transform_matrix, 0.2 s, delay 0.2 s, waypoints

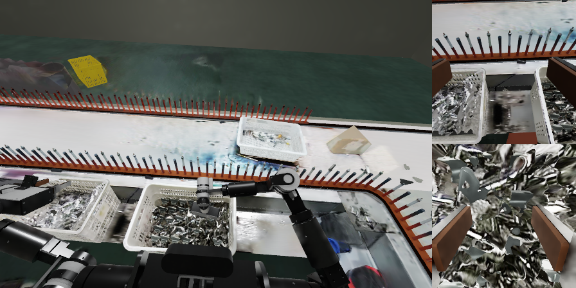R 352 11 203, 21 -3 -98, -16 -99 0, 48. L 254 535 637, 80 -2 -60, -3 -100 -1, 74. Camera -49 -29 1191, 70 2 -71, 6 -100 4
right matrix: 0.965 -0.165 0.206 0.352 -0.162 -0.986 -0.033 0.011 0.209 -0.002 -0.978 0.203; gripper: 0.048
left matrix: 0.601 -0.025 0.799 0.254 -0.022 -1.000 -0.015 0.535 0.799 -0.009 -0.601 0.637; gripper: 0.074

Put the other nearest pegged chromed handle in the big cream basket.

right matrix: 0.964 -0.164 0.208 0.352 -0.161 -0.986 -0.034 0.011 0.210 -0.001 -0.978 0.210
